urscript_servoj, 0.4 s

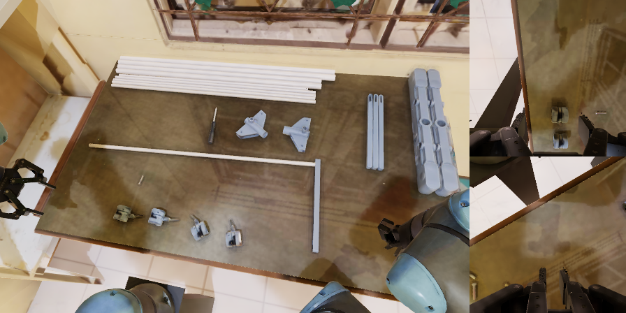R joints 55 -121 148 -118 -91 -5, 262 -300 92, 0 0 -100, 50 87 0, 18. L joints 135 -93 115 -94 -107 139, 215 562 171, 0 -42 -91, 100 -2 1, 65. Camera 102 -15 811, 42 17 -89, 19 -98 -9
servoj([0.9523, -2.1199, 2.5898, -2.0540, -1.5817, -0.0846]) # right
rq_move(203) # right
servoj([2.3505, -1.6152, 2.0122, -1.6463, -1.8733, 2.4344]) # left
rq_move(65) # left

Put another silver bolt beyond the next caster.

servoj([0.5410, -1.9878, 2.5721, -2.1674, -1.5803, -0.4412]) # right
rq_move(64) # left
